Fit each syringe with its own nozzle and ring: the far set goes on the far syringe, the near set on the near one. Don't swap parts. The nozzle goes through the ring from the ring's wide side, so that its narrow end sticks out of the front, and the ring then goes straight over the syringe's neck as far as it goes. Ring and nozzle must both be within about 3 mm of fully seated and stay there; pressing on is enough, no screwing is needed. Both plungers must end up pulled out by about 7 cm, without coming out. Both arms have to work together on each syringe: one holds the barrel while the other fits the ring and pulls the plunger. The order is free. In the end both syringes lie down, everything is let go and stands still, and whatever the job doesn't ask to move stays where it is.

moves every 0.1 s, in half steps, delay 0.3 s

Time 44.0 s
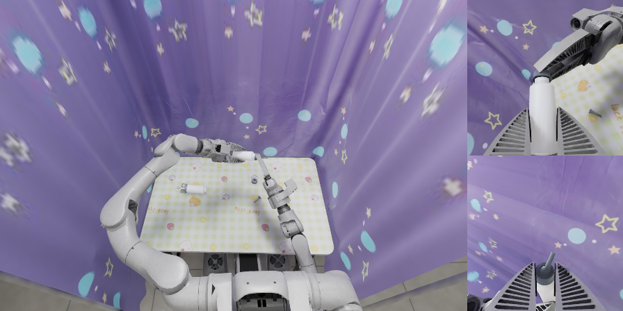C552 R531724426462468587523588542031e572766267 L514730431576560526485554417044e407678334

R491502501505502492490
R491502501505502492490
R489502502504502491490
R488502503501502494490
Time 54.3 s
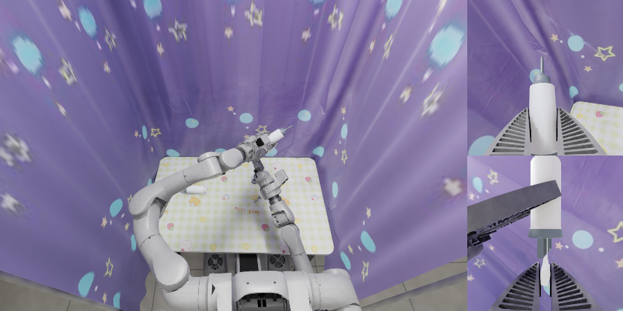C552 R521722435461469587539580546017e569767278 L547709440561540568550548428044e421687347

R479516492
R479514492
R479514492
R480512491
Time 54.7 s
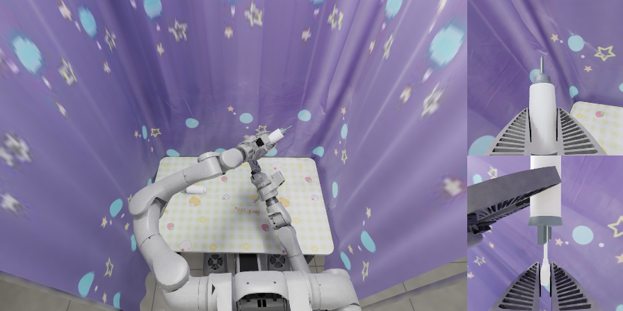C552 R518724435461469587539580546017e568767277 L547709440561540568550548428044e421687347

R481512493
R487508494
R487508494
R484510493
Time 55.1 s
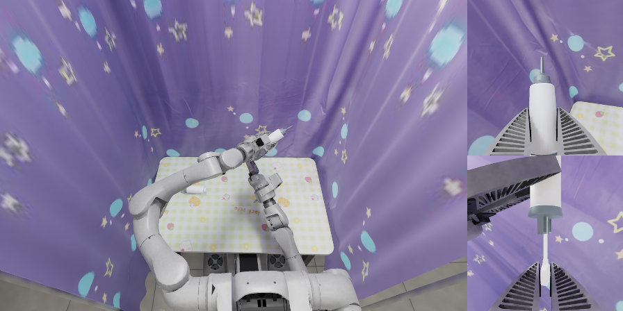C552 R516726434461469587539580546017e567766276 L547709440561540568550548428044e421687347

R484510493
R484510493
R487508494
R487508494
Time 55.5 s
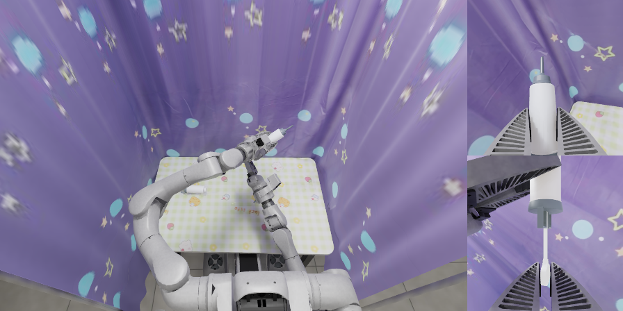C552 R514727433461469587539580546017e566766276 L547709440561540568550548428044e421687347

R487508494
R487508494
R487508494
R487508494
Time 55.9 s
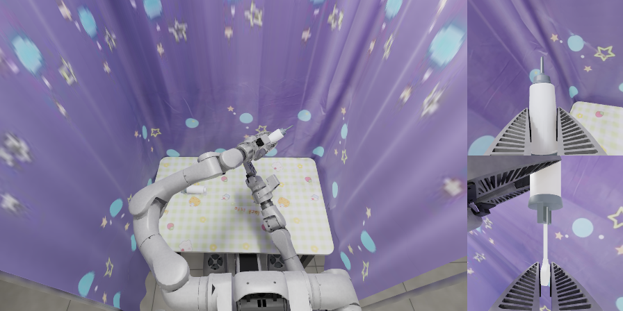C552 R513728433461469587539580546017e565766276 L547709440561540568550548428044e421687347

R487508494
R487508494
R487508494
R487506494
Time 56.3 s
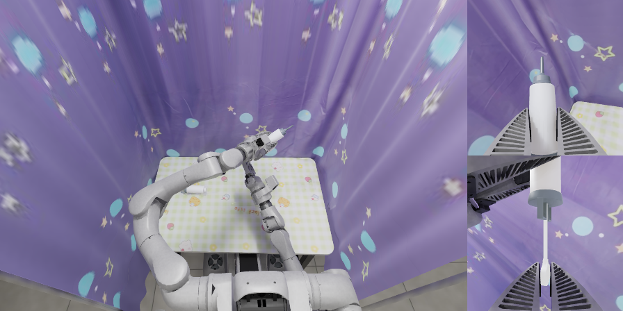C552 R512729433461469587539580546017e565766275 L547709440561540568550548428044e421687347

R487506494
R487508494
R490506495
R492504495500500500536
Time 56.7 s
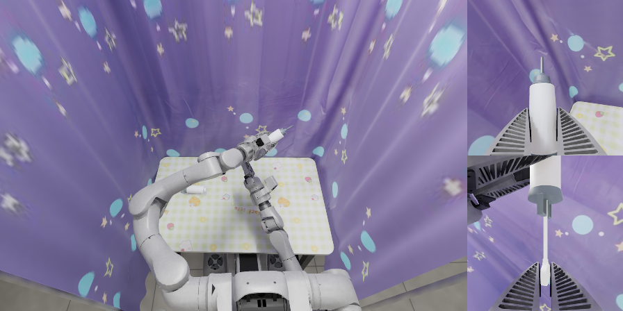C552 R511729432461469587539580546017e564766275 L547709440561540568550548428044e421687347

R492504495500500500536
R492504495500500500522
R492502495
R495500496
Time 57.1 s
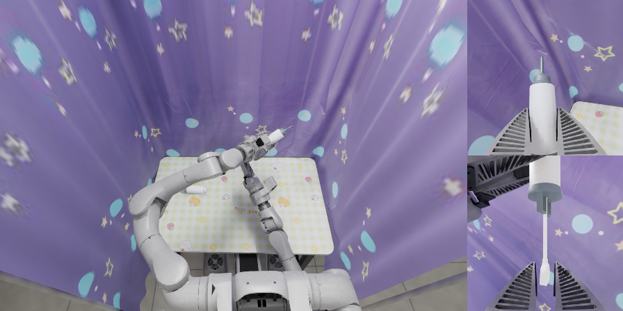C552 R510730432461469587539580546039e564766275 L547709440561540568550548428044e421687347

hold
hold
hold
hold
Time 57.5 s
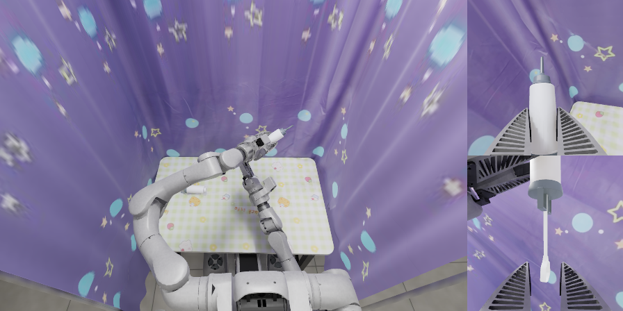C552 R509730432461469587539580546051e564766274 L547709440561540568550548428044e421687347

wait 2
R510508482e509500480
R526522444e525498442
R533530432e529494430
R523524462e518496458
R512512490
R508502502
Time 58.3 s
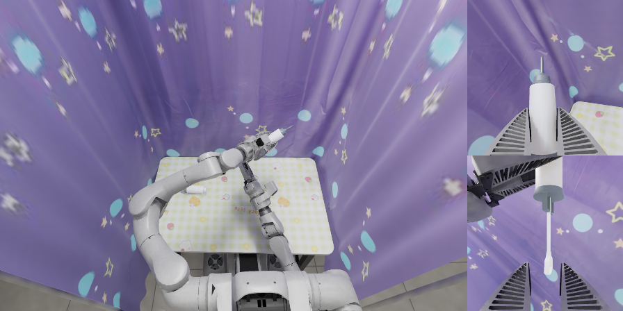C552 R511732425461468586538580547051e565766269 L547709440561540568550548428044e421687347

R507500503
R507500503
R507500503
R507500503
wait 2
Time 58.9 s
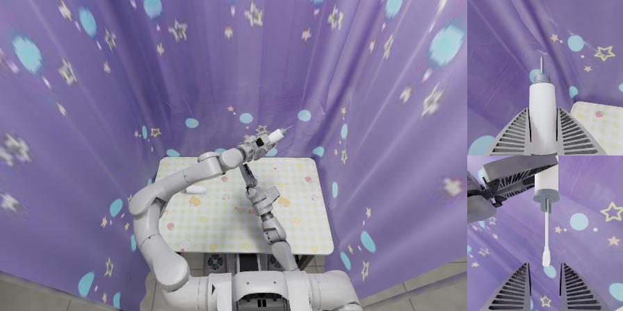C552 R513734422461469587538580546051e567765264 L547709440561540568550548428044e421687347

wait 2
R499496503492504498495
R498494504485510495495
R490492506482512495492
R488494510480512494492
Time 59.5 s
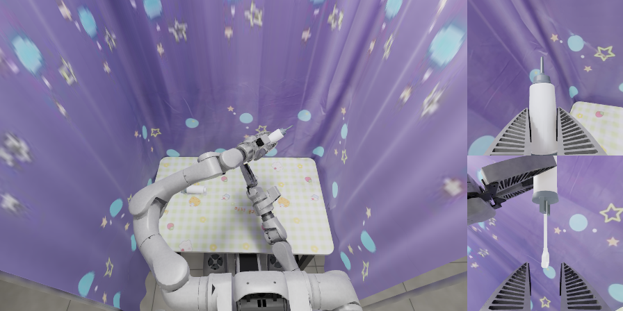C552 R514734422462470587539580545050e567765264 L547709440561540568550548428044e421687347

R487490513482510495492
R486486516486508497492
R487488517489508497493
R489490509493504497500
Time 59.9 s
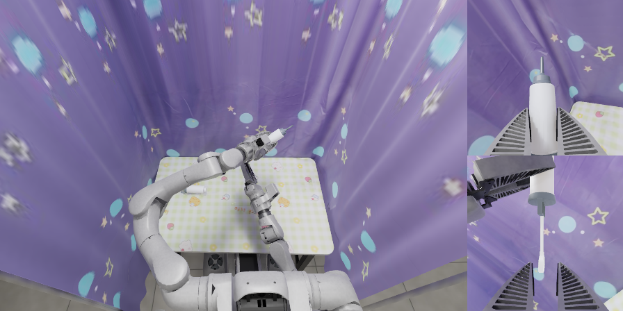C552 R514733425469483593546583531038e563764263 L547709440561540568550548428044e421687347

R491492508
R490496511
R490500514
R491502513
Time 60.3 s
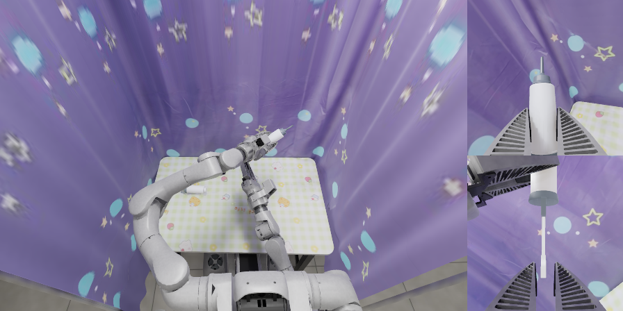C552 R513732427473490596549584523030e559764266 L547709440561540568550548428044e421687347

R493502511
R494502509
R495502508
R496502509
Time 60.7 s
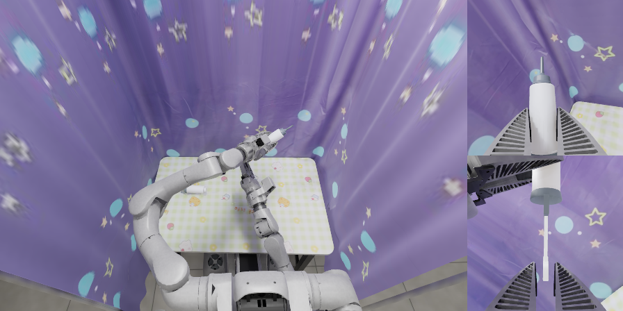C552 R512731430473489596549584523030e558764268 L547709440561540568550548428044e421687347

R496502509
R496502509
R495504508
R497504507
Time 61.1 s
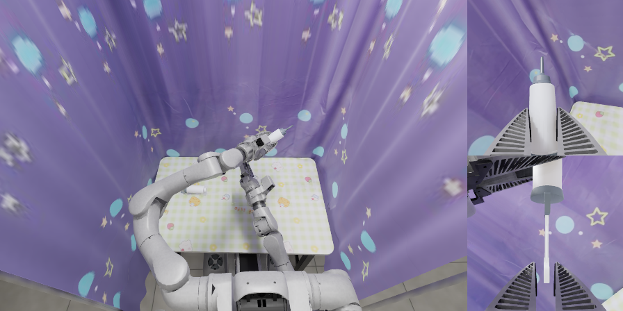C552 R511730431472489596549584523030e558764270 L547709440561540568550548428044e421687347

R499504506
R499502506
R498504504498500501495
R497504502498500501495
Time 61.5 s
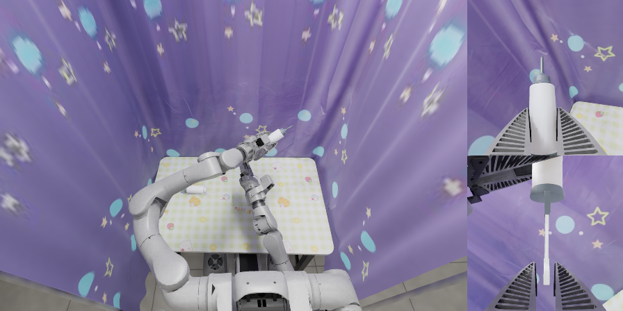C552 R511730432472489596549584523030e557764271 L547709440561540568550548428044e421687347

R498504501500500500492
R498504501500500500492
R498502501500500500492
R500500500500500500492
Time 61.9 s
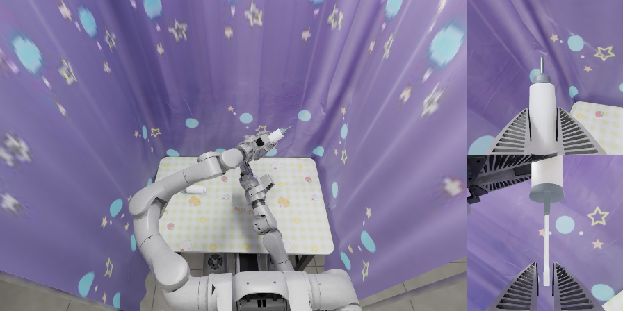C552 R511730433472490596549584523024e557764271 L547709440561540568550548428044e421687347

R500500500500500500493
R500500500500500500495
R500500500500500500495
R500500500500500500495
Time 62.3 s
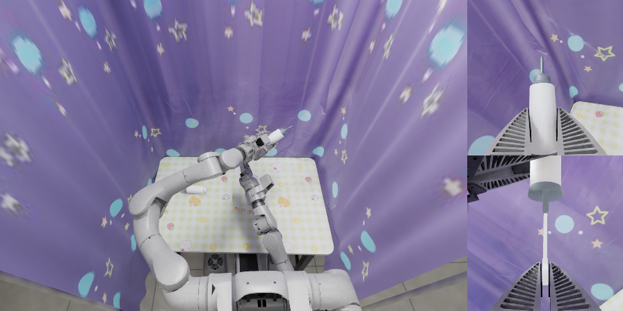C552 R511731433472490596549584523011e557764271 L547709440561540568550548428044e421687347

R500500500500500500495
R497500499500500500506
R494502499
R494502499
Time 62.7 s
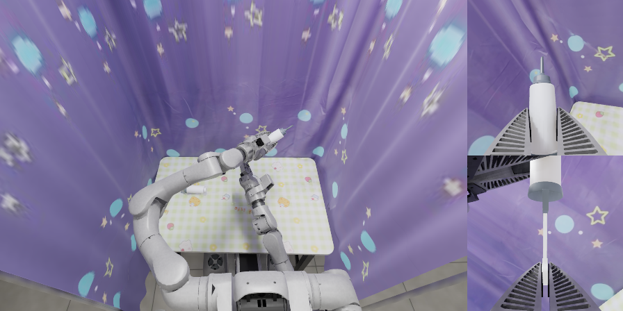C552 R511731433472490596549584523010e557764271 L547709440561540568550548428044e421687347

R493504497
R491504496
R489506497
R490506495
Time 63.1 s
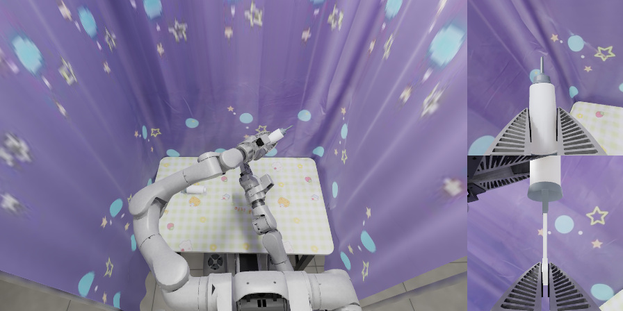C552 R511731433473490596549584523010e557764271 L547709440561540568550548428044e421687347

R490506495
R491504496500500500540
R493504497500500500540
R493502497500498500528
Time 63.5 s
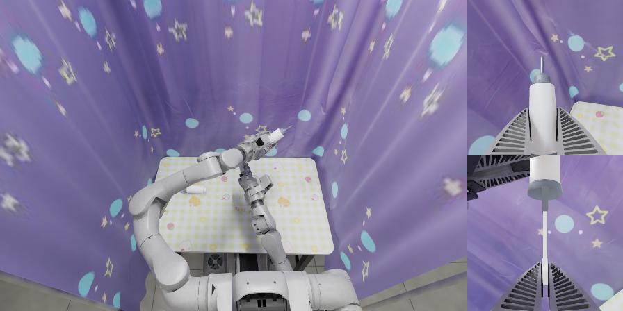C552 R510731433473490596549584523010e556764271 L547709440561540568550548428044e421687347

R495502496500498500508
R495502496
R496502498
R496500498
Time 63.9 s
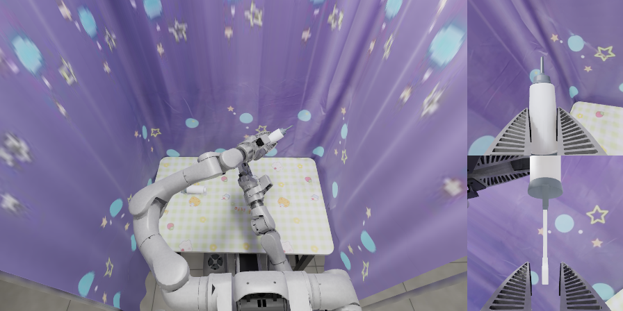C552 R509732433473489596549584523049e556764271 L547709440561540568550548428044e421687347

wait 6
R508504479e507500477
R519510436e523496436
R522512425e529492423
R516510457e516494454
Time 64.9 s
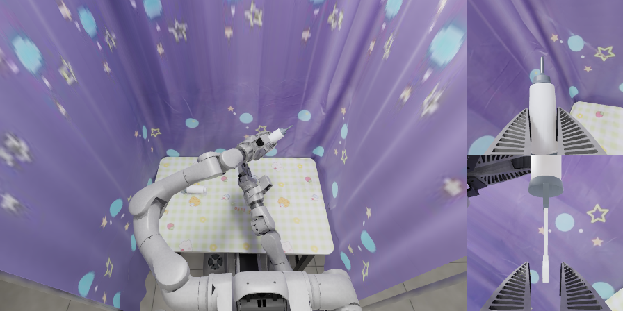C552 R509732432472489596549584523050e557764269 L547709440561540568550548428044e421687347

R507504489
R504498500
R506496501
R506498501
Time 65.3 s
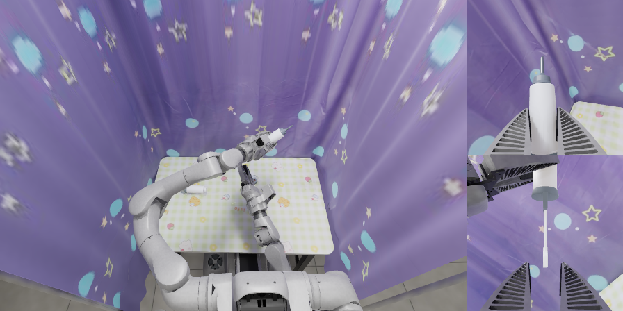C552 R511734422472490595548585523050e560763260 L547709440561540568550548428044e421687347

R503498501
hold
hold
hold
R500498512500500500495
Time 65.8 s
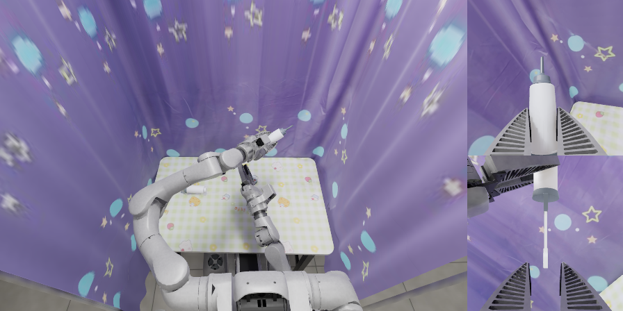C552 R512733422472489596549584523050e560763260 L547709440561540568550548428044e421687347

R498498520500500500495
R498496527500500500492
R500496526500500500492
R500496523498500501492
R501498521498502501492
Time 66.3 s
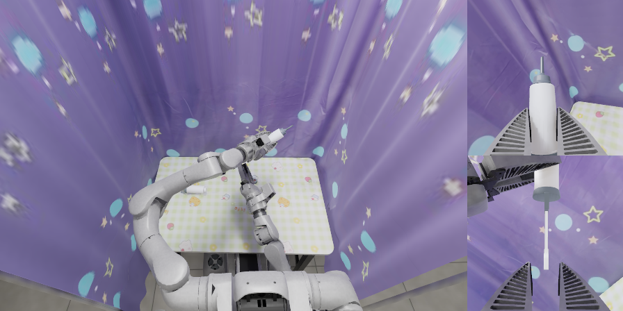C552 R511733423472489595549584524044e560763261 L547709440561540568550548428044e421687347

R500498519500502500494
R500498519
R501496516
R501496516
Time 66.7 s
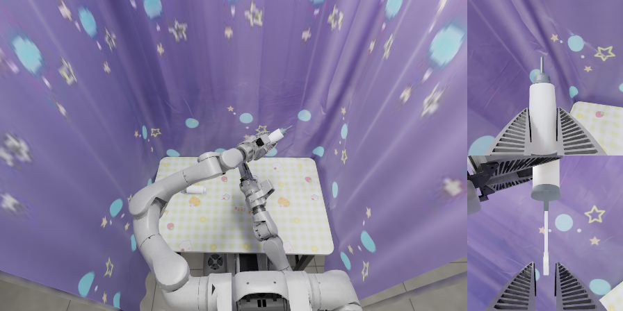C552 R511732427472489596549584523032e558764265 L547709440561540568550548428044e421687347

R502498515
R503500512
R503500512
R503500512
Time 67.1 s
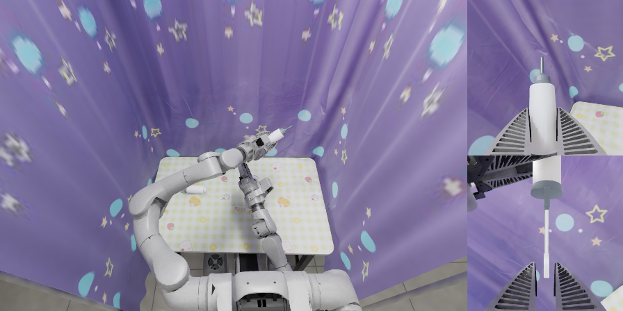C552 R510732430472489595549584524030e557764268 L547709440561540568550548428044e421687347

R505500511
R502500511
R502500511
R502502511
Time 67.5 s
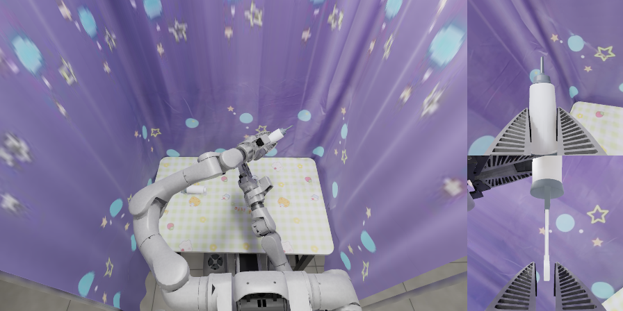C552 R510731431473489596549584524030e557764269 L547709440561540568550548428044e421687347

R503502508497500499495
R503502505497500499495
R504498502500500500492
R505500504500500500492
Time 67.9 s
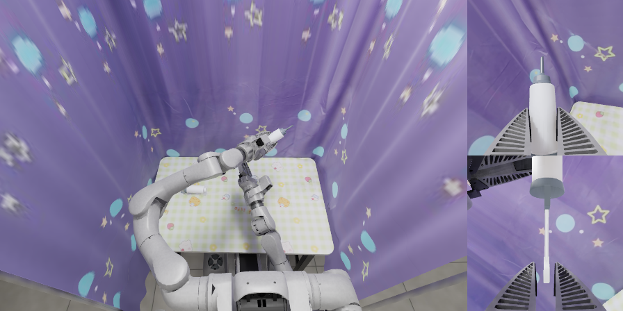C552 R509732432473489596549584524029e556764270 L547709440561540568550548428044e421687347

R505500504500500500492
R501500502500500500492
R500500500500500500493
R500500500500500500495
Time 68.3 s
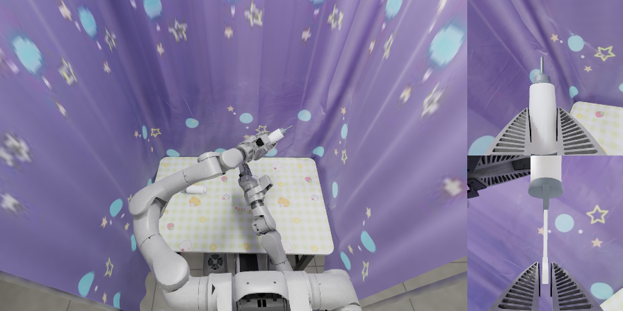C552 R510732433473490596549584523017e556764271 L547709440561540568550548428044e421687347

R500500500500500500495
R500500500500500500495
R500500500500500500495
R497502499500500500506
